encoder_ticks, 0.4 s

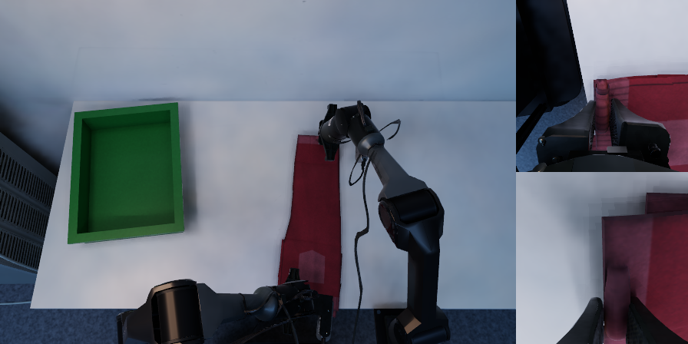R joints 15 130 -104 5 50 107, 496 -143 49, 27 14 -95, -96 9 -26, 11. L joints -79 111 -62 4 45 17, 71 -34 26, 4 1 -100, 99 -16 4, 12. Camera 7 42 1063, 36 -1 -93, -2 -100 0
2217,3523,863,2100,2620,3266,11,1151,3307,1339,2093,2555,2242,12

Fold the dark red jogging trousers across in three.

2200,3583,771,2144,2723,3233,0,1151,3307,1339,2093,2555,2242,0
